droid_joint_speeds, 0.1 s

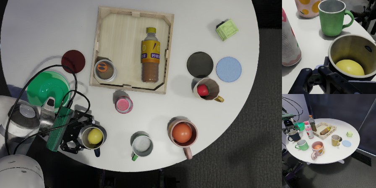R joints 25 48 8 -100 -36 94 -14, 437 119 72, -30 -79 -53, -93 36 -1, 78. Camera 539 -33 1078, 5 -1 -100, 2 -100 1

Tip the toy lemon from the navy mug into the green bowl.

[0.00, 0.01, 0.01, 0.02, -0.01, -0.02, -0.01, 0.58]
